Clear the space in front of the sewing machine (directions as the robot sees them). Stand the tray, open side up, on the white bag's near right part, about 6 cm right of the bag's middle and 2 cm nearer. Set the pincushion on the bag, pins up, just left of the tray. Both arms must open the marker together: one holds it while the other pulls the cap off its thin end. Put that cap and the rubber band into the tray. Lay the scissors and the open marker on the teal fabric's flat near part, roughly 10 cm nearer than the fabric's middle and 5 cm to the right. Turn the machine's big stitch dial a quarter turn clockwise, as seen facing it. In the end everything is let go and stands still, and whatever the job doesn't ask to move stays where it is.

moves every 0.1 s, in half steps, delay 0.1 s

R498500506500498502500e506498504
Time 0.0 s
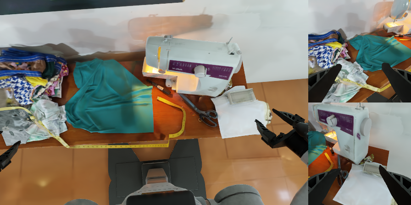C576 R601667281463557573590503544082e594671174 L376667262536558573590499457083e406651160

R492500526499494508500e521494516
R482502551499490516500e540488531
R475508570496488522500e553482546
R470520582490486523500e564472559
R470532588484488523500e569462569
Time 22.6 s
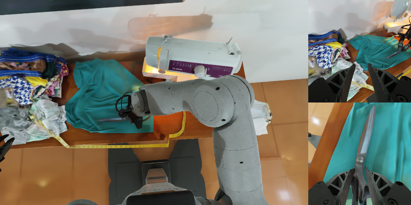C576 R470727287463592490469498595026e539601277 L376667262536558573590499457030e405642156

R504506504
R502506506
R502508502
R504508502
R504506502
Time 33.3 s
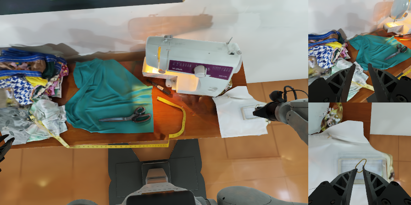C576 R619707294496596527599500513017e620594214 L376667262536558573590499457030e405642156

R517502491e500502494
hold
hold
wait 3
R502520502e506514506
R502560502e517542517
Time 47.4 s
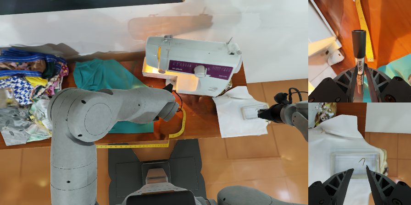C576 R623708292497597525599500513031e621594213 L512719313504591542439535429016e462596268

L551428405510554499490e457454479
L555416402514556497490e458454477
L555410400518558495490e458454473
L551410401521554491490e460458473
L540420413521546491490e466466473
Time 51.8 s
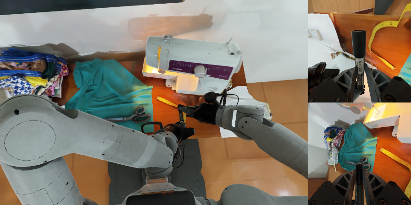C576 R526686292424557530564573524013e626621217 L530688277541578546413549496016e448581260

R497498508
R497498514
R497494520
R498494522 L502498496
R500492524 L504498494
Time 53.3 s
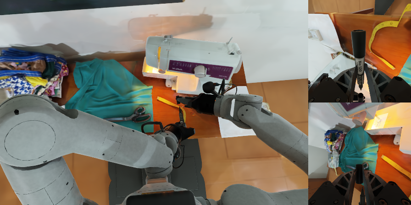C576 R524683300423557529564573524013e626627222 L530688277541578546413549496016e448581260

hold
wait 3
R535522509499504488490e502492494
R627574521495518460490e506470472
R749620524489536427490e508448446
R841620500482548409490e503442424
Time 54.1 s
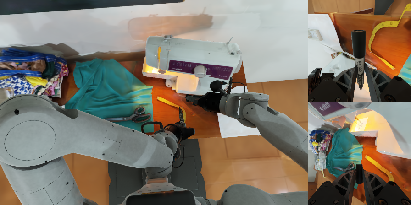C576 R542693304440573534580558516013e626624219 L530688277541578546413549496016e448581260

R715562489488530445490e501468452
R711536463487530453490e498474448
R758534432482536441490e495472433
R715520433485534453490e494480443
R579506468495514484490e496494476
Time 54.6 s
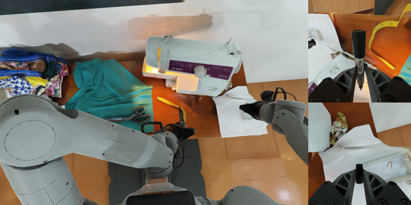C576 R609708295502595532598504481013e626615204 L530688277541578546413549496016e448581260

R515502491
hold
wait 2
R500524500e501506510
R500564500e504514526
R498576496e504516530
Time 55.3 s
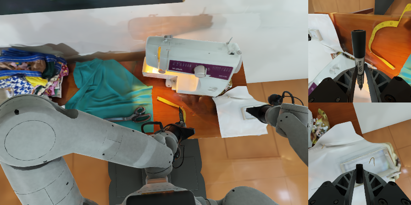C576 R615711294507595532597500478013e626615202 L530688277541578546413549496016e448581260

R499544490e503510516
R500512496
hold
hold
hold
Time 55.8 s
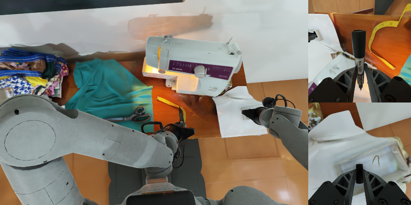C576 R615718293507595530597500478013e626617205 L530688277541578546413549496016e448581260

R500502500500500500514
R502502498500500500514
R500500500500500500511
hold
hold
hold
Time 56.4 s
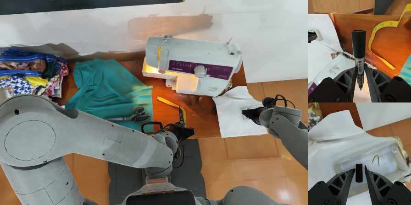C576 R615719293507595530597500478025e626616205 L530688277541578546413549496016e448581260

hold
R500488500
R500476500
R502468502
R500468502
R500468502
R500468500
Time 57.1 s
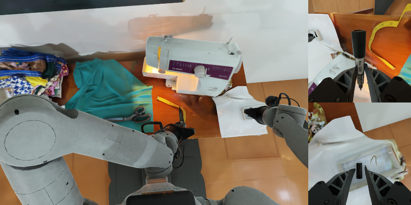C576 R615713293507595530597500478025e626615203 L530688277541578546413549496016e448581260

R500468500
R502480502
R502492502
hold
hold
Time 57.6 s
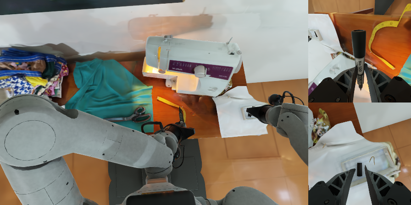C576 R615708293507595530597500478025e626614201 L530688277541578546413549496016e448581260

L498502502e498500500
L489508507496492500490e496502500
L479518515490484497490e494504502
L468526522486476497490e490508503
L456532529484468499490e488510505
L445538534482460497490e485512507
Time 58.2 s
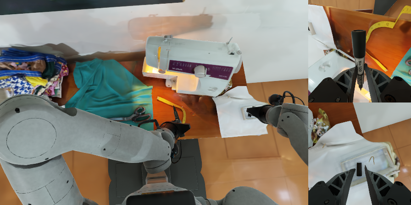C576 R615708293507595530597500478025e626614201 L525693280536581545415549481016e447582260

L437542538480454495490e483514507
L427546539480450497490e481516507
L419550540482446497490e481518507
L409552540484442497490e481520509
L399552537484440499490e479520507
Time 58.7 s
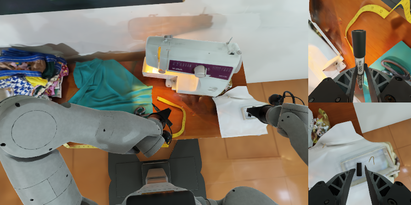C576 R615708293507595530597500478025e626614201 L507704289519588544435545439016e443586262

L395550533486440501490e479518507
L392548528490440501490e481520507
L388546522492440503490e482520505
L387544514494444506490e482518505
L393538508496450506490e484516503
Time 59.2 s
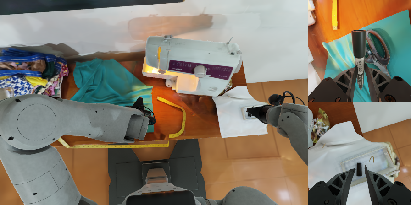C576 R615708293507595530597500478025e626614201 L480717296495592539476537410016e439590263

L402532501495454508490e484514503
L414524498497460508490e486514501
L428520495498468506490e488510501
L446514494498476504490e490508499
L468508498500486502490e494504500
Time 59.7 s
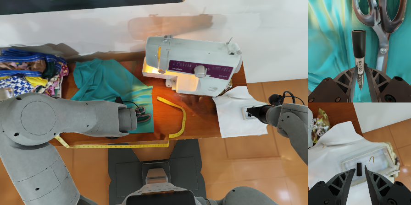C576 R615708293507595530597500478025e626614201 L458723296477592531507534406016e436593264

L488504499500494500490e496502500
hold
hold
hold
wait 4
R500500500500500500540 L500504500
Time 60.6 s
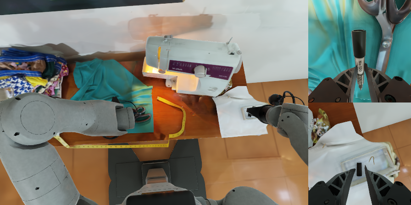C576 R615708293507595530597500478025e626614201 L455724296475592530511534407016e435594264

R500500500500500500540 L500508500
R500500500500500500540 L500508498
R500500500500500500523 L500508500
R500500500500500500511 L500508500e518498505
L500506500e522498506
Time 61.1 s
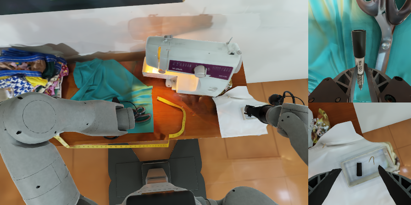C576 R615708293507595530597500478080e626614201 L455726296475592530512533406016e435595265

L496504502
L498502506
L498504504
L500506502
L500506500
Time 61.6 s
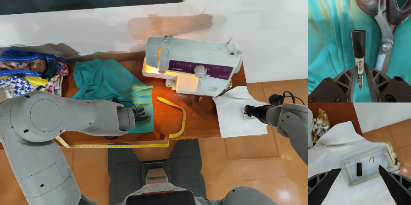C576 R615708293507595530597500478081e626614201 L455727296475592530512533406016e437595266

L500506500
L500506500
L498506502
Re500490506 L498506502
Re500490506
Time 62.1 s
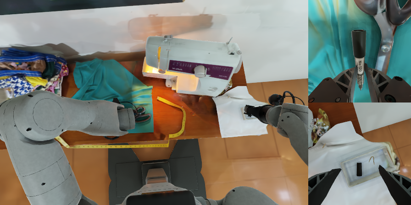C576 R615708293507595531597500478081e626614201 L455729296475592530512533406016e438596266

hold
hold
hold
hold
hold
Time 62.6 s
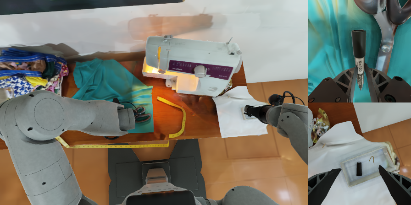C576 R615708293507595530597500478081e625613202 L455729296475592530511533406016e438597266

hold
L500500500500500500514
L500500500500500500512
L500500500500500500510
hold
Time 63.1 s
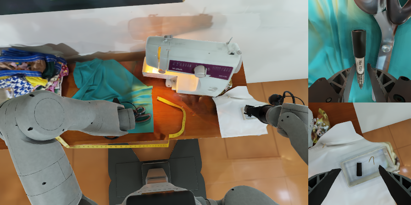C576 R615708293507595530597500478081e625613202 L455729296475592530511534406027e438597266

hold
hold
L500488500
L500476500
L500468500
L500466502
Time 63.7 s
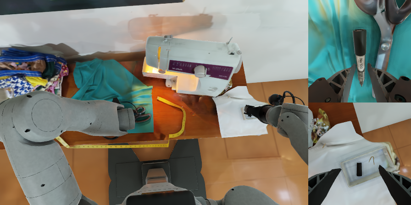C576 R615708293507595530597500478081e625613202 L455727296475592530511533406028e438595265

L500466502
L500468502
L500482502
L500492500e508490497
Le508494499
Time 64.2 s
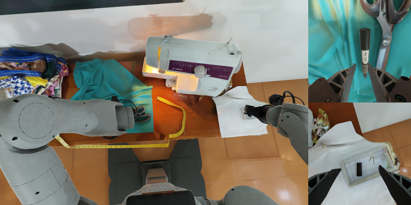C576 R615708293507595530597500478081e625613202 L455721296475592530511534407028e437590263

hold
hold
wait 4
R502502506e502504506
R511502521500506500500e503512516
R521502542502514502500e506522530
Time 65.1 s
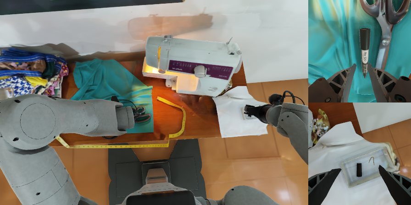C576 R616708294507595530597500477081e626614203 L455720296475592530511534407028e438589262

R528502562504522502500e507532545
R533502577504528502500e506540559
R528502586504530506500e501544570
R523504592501534510500e494548578
R512508589497536512500e488550585
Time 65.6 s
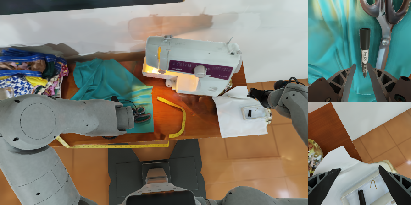C576 R622709311510595530589505455081e626623216 L455720296475592530511534406028e438589262

R498512584495536514500e480548589
R482512577493536518500e471546590
R465514564486534521500e465542590
R452512557484532523500e458536587
R440508548484528523500e454530579
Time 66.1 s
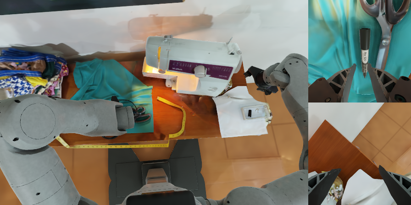C576 R617713329502598518569512428081e620634239 L455720296475592530511534406028e438589262

R435506535484522523500e455524569
R434504527484518523500e456518559
R442502520485514519500e460512549
R455500513489508513500e469508536
R473498508493504508500e482504521
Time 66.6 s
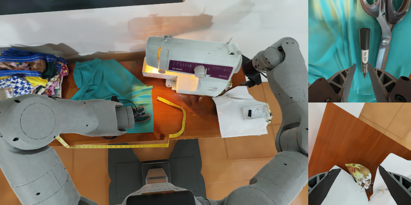C576 R601715336485599505553512416081e610640254 L455720296475592530511534406028e438589262

R490498503e491502509
hold
hold
hold
hold
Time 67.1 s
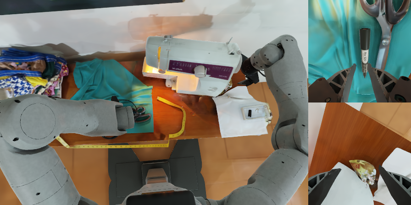C576 R599714337483598503552512415081e607640257 L455720296475592530511534406028e438589262

R496512500496500500494
R494520498494500500494
R494524498492498497500
R496522496492498497500
R494520498494498500500
R498516498494498500500
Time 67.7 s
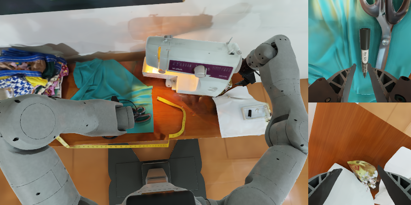C576 R597719336483599498552507415076e604642260 L455720296475592530511534406028e438589262

R496516498
R496512500496500500500
R498512500e481516511
R498510498e488516505
R492510497
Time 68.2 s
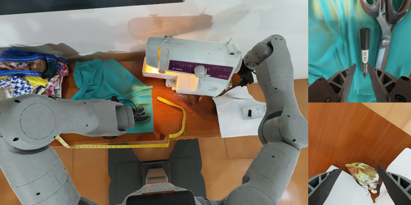C576 R596722336484599494553504415076e600644263 L455720296475592530511534406028e438589262

R494508498
R496506500
R498506500
R498506498
R496506498
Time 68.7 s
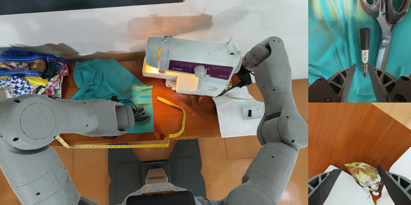C576 R595724336483598494553504415076e600645262 L455720296475592530511534406028e438589262

R498504500
R500504498
R500504498
R498506498
R500506498
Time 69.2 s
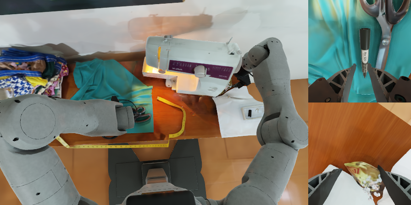C576 R594725335483598494553504415076e600646262 L455720296475592530511534406028e438589262

R500506498
R500506498e494508502
R498506498e494510502
R492504499
R494504500
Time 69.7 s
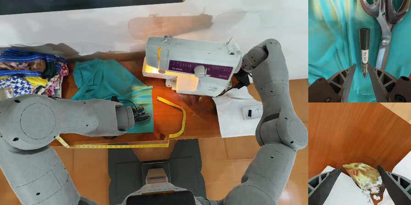C576 R594727335483598494553504415076e600647261 L455720296475592530511534406028e438589262

R498502500
hold
hold
hold
R498500502498500500460
R498500502498500500460
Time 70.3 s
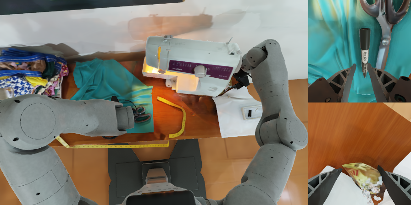C576 R594727335484598494553503415069e600648261 L455720296475592530511534406028e438589262

R498500502500500500460
R502500498500500500460
R500500498500500500469
R498502500500500500485
R498502500500500500495
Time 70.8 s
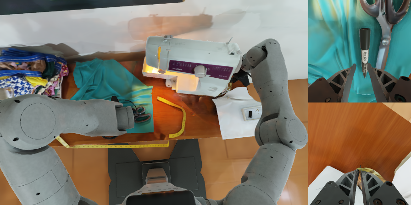C576 R594727335484598494553503415006e599647262 L455720296475592530511534406028e438589262

R498502500500500500495
R498500500500500500495
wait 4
R505498510504500498496
R511494521508500497496
R511494515506500496500
R513494515506500496500
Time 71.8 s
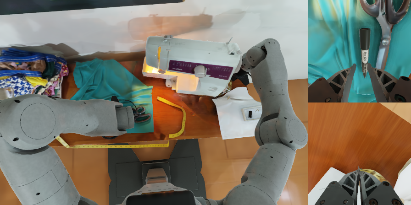C576 R594727337485599497553506415000e599647262 L455720296475592530511534406028e438589262

R519494519506500494500
R521494522508500495500
R500500500500500500500
R500500500500500500500
R506500506
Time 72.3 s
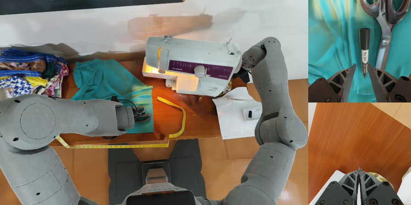C576 R595726340486599501553508416000e599647262 L455720296475592530511534406028e438589262

R508498503
R508498501
R508498501
R510486497500500498540
R511476493500500498540
R511470493500502500540
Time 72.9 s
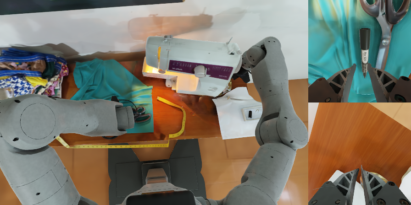C576 R595725340487599501554508416021e600647262 L455720296475592530511534406028e438589262

R508468495500502500540
R508472497502500500534
R507484492502500502519
R505492488502502504505
R505496486
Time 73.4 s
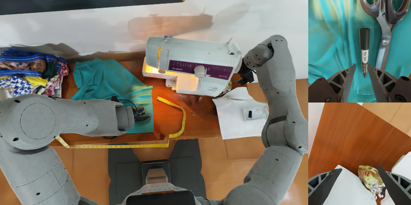C576 R596719338486599502553510416077e604645259 L455720296475592530511534406028e438589262

R505494488500502504500
R503494490
R505496492500500502500
R505496492502500502500
R505496492502500502500
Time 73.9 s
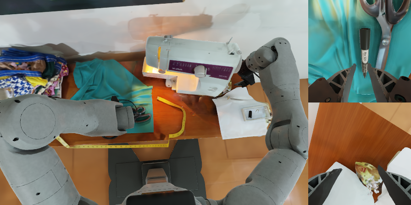C576 R596718336483598502553511416077e606645256 L455720296475592530511534406028e438589262

R505496492500502502500
R502496494
R506496494500502502500
R504496494
R506498494502500502500
